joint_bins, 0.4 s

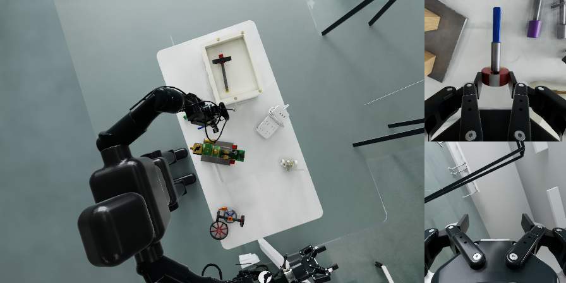R joints 56 -42 38 35 9 28 7, 643 -448 440, 98 15 12, -6 -38 92, 88. L joints -94 20 51 -73 14 -26 13, 389 229 94, 9 -7 -99, -4 100 -7, 42. Camera 334 84 1414, 1 4 -100, 95 -32 0

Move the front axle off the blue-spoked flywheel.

128 128 128 128 128 128 128 255 119 134 118 140 65 118 158 0
